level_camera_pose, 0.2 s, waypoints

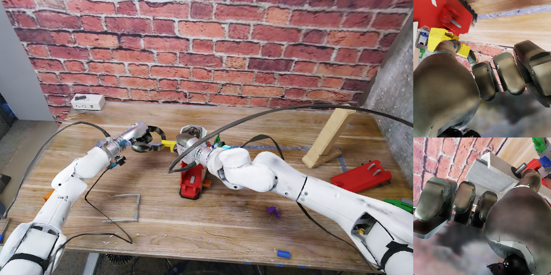R -38 680 603, 17 53 83, 98 2 -21, 83, tips -11 -116 249, -11 -217 249, 12 -136 156, 36 -137 150, 50 -146 133. L -161 753 665, 79 61 6, 1 -11 99, 14, tips -37 158 225, -37 183 224, -16 150 130, 6 152 125, 21 163 111. Camera 880, 0 74 68, 100 0 0
R491670401517553583598502479083t500500500i500500500m500500500r500500500l500500500 L460688416579561506501489599014t500500500i500500500m500500500r500500500l500500500

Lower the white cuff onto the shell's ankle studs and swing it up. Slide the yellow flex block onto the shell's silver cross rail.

R491671401517553583598502479039 L462689416579561501506491599000
